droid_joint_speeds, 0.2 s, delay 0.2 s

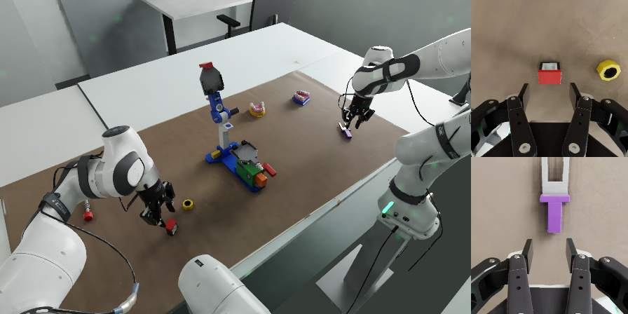R joints -26 -31 12 -163 12 130 11, 323 -483 72, -1 5 -100, -55 -84 -4, 42. L joints 94 67 -107 -141 50 95 -78, 374 387 79, -21 -13 -97, 55 -83 -1, 58. Camera -175 522 868, 57 -42 -70, -59 -81 0

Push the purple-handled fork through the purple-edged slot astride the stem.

[-0.01, 0.02, 0.01, -0.02, 0.01, 0.05, 0.01, 0.52, 0.00, 0.01, 0.00, 0.00, 0.00, -0.01, 0.00, 0.33]
